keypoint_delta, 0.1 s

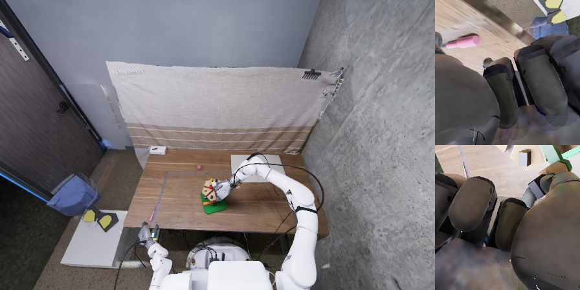R 35 1066 517, -11 98 18, 91 3 41, 8, tips -9 -159 229, -7 -170 230, 4 -138 136, 28 -137 128, 36 -151 114. L -433 1271 397, 5 84 54, -99 -2 13, 56, tips -61 136 223, -59 202 224, -24 140 124, -1 144 121, 16 150 113. Camera 1317, 1 74 67, 100 -1 0

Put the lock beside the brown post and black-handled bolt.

R500499501508500503493500496t500500500i500500500m500500500r500500500l500500500 L500500500496500501505500499t500501500i500500500
